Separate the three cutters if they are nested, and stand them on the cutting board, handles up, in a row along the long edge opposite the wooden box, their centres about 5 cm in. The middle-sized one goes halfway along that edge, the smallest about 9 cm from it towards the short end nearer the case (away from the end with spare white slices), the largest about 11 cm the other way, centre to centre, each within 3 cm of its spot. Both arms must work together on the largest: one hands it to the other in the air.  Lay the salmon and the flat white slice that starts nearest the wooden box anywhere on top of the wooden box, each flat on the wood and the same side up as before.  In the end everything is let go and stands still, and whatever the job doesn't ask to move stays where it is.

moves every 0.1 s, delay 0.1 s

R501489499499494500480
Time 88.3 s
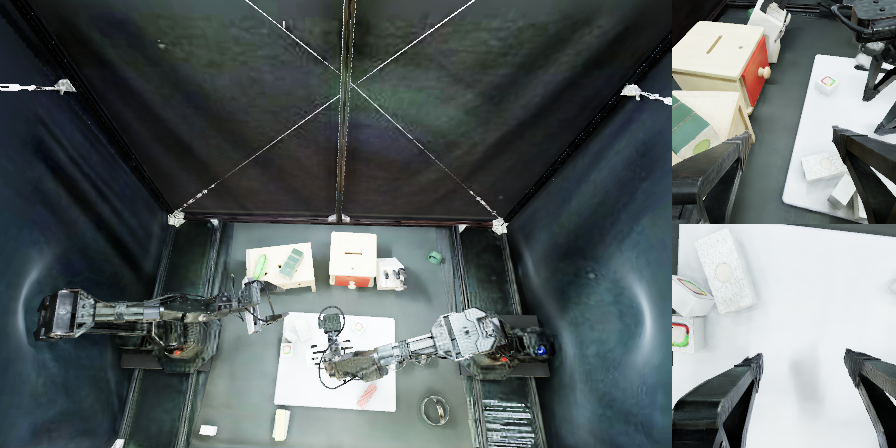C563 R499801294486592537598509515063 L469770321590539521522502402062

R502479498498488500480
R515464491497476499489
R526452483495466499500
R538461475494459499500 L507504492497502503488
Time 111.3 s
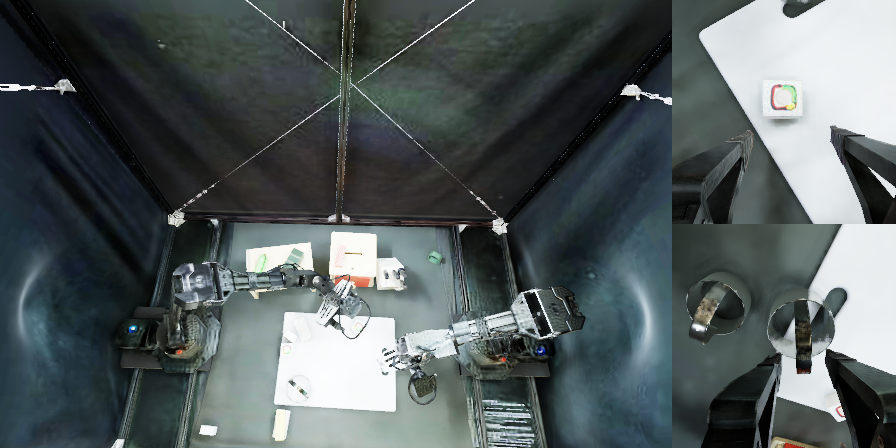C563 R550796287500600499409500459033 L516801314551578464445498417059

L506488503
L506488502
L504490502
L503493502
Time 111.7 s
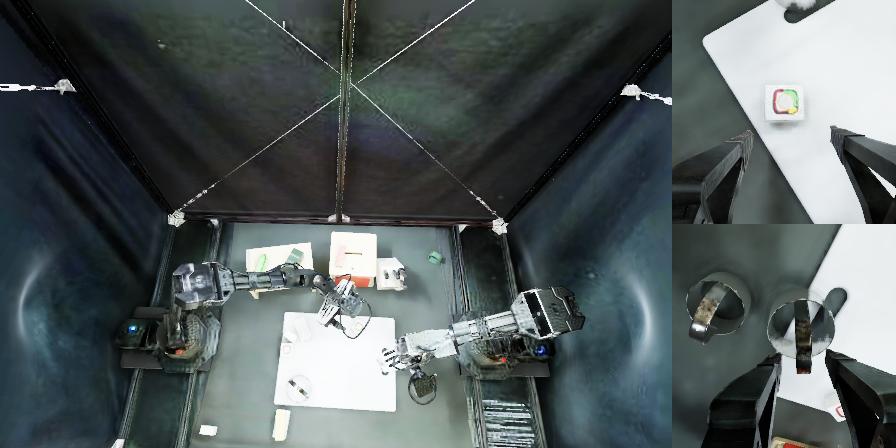C563 R550796287500600499409500459033 L517800314551578464444498417059

L502494502
L501495501
L501496500
L501497500
L500496500
L500497501
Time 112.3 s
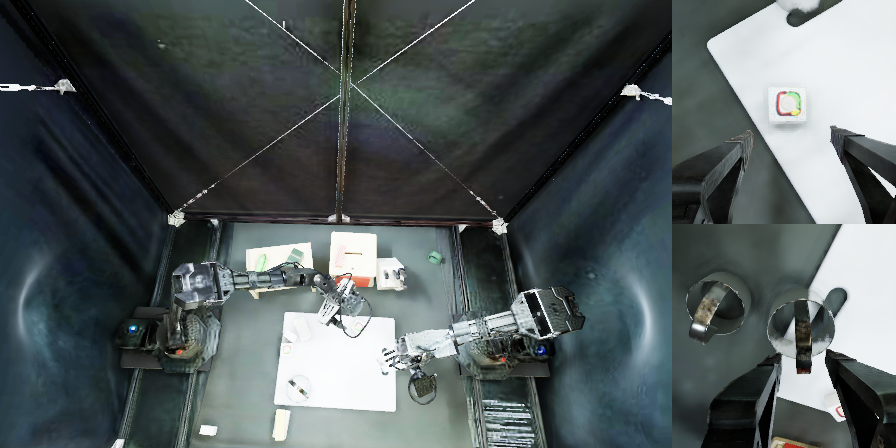C563 R550796287500600499409500459033 L518799315552577464444498417059

hold
hold
hold
hold
R500500500500500500468
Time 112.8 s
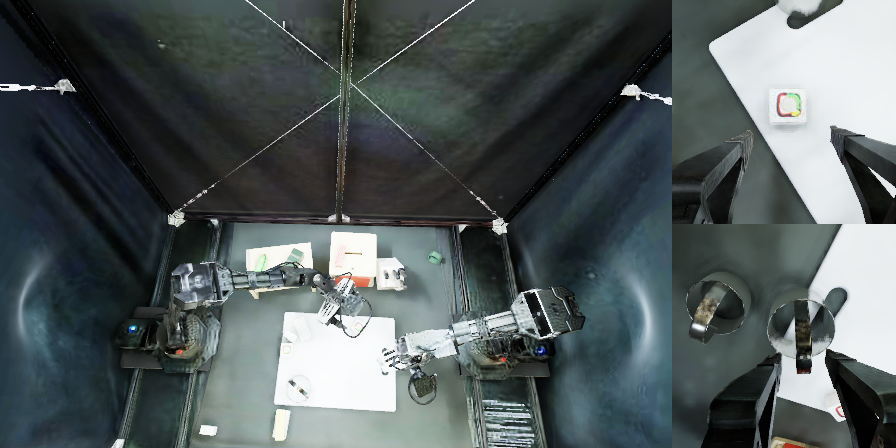C563 R550796287500600500409500459033 L518799315552577464444499417059

R500500500500500500468
R500500499500500500482
R500500500500500500490
R500500500500499500490
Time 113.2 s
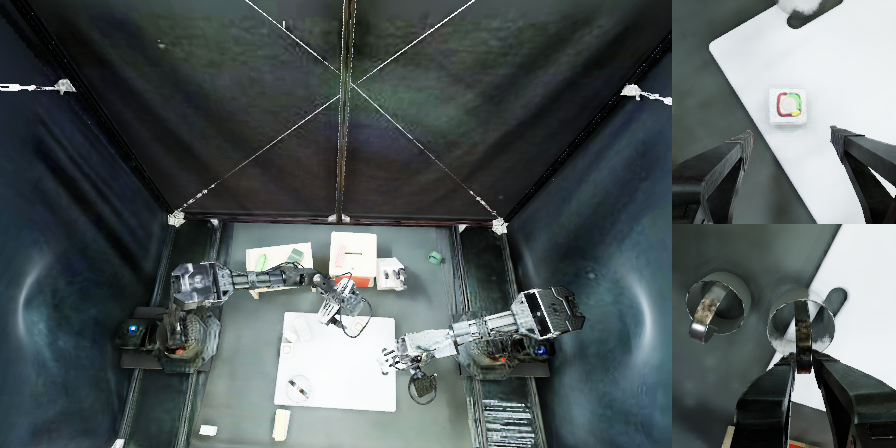C563 R550796287500600500409500459012 L518799315552577464444499417059

R500500500500500500490
L504506498
R500499500 L506513495
R495490497 L512522491499501501500
R488480494 L515533487
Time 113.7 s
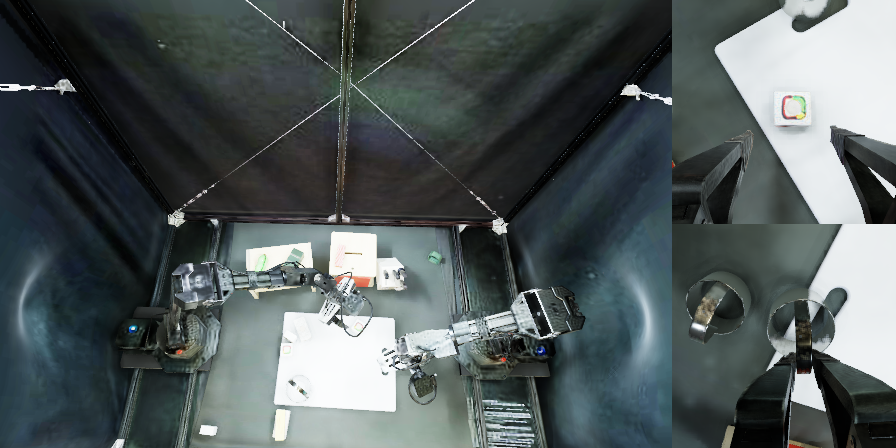C563 R550796287500600500409500459012 L519799315553577465445500416059

R464479483 L513534485
R444482472 L511530486
R434487466 L507520490
R431488464 L502515493
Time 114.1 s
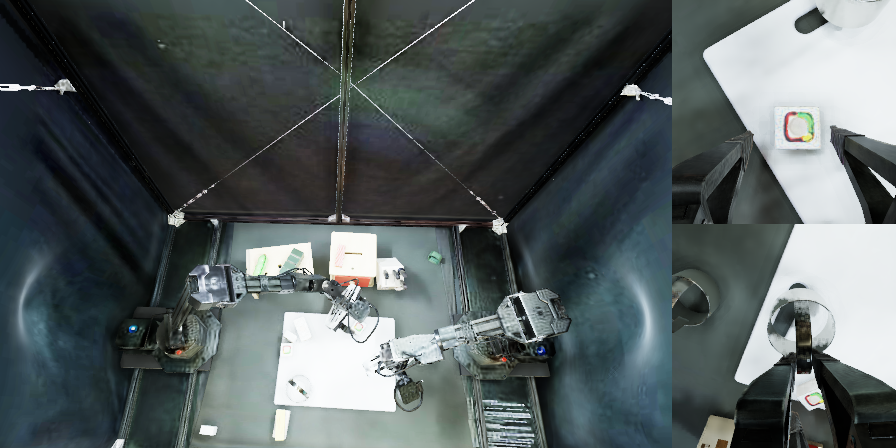C563 R538791282501600500409501460012 L524807312553577464445499417059

R432490465 L500510495
R434490465 L499510495
R443495469 L498510496
R452499473 L498510495
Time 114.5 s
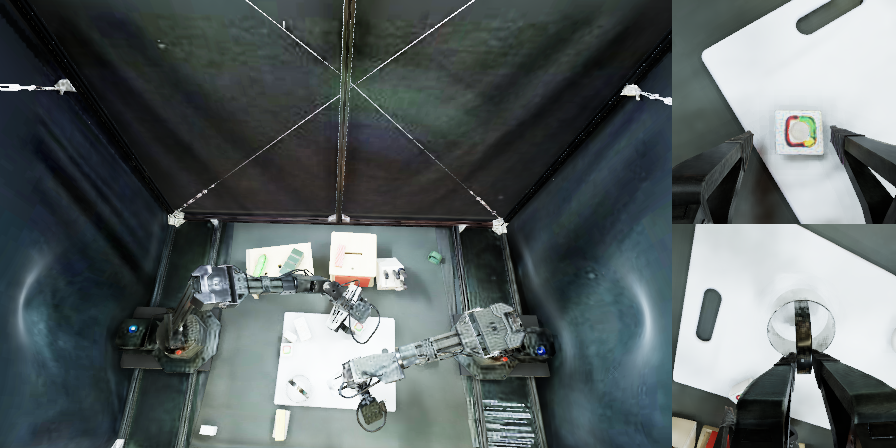C563 R515791271502600500409502459012 L525808312553577464445499417059

R470505482 L499507496
R484508488 L499504496
R491506493500500503490 L500502498
R494502494500500503490
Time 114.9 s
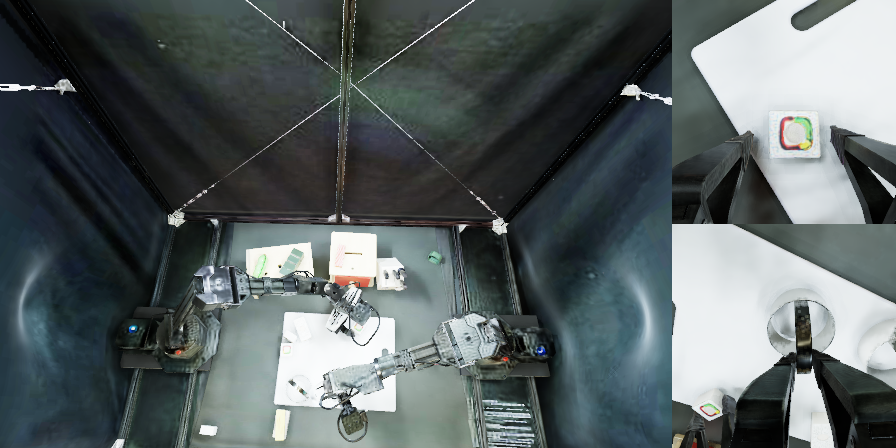C563 R506796267503600501409503459012 L524810311552577463444498417059

R495499494499500503490
R497499494
R497498495
R498499495
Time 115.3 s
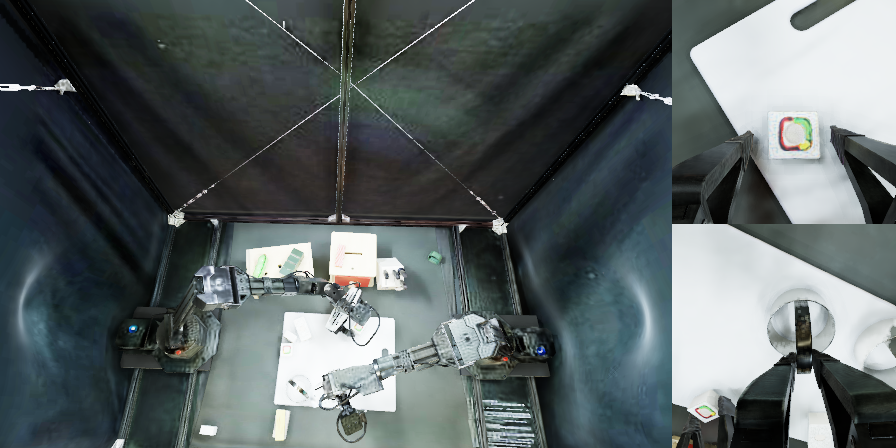C563 R505796266501600501409502459012 L524810311552577463444498417059

R498499496
R499499496
R499498495
R499499495
R499498495
R499498496
R499499496
R499499496
R500499496
R500499497
R500499496
R500499496
R500498495
R500499496
R500499497
R500498496
R500499497
R501499497
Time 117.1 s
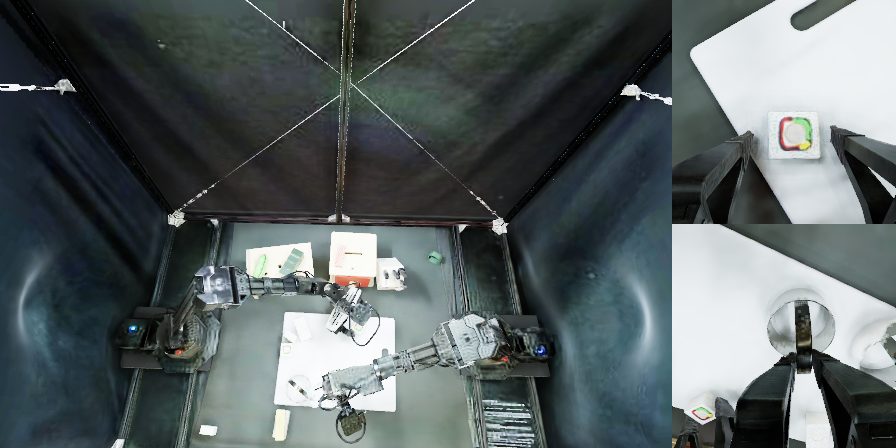C563 R504796266500600500408500460012 L524810311552577463444498417059

R501499498
R501499498
R500498499
R501499499
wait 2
R499499502
R498499505
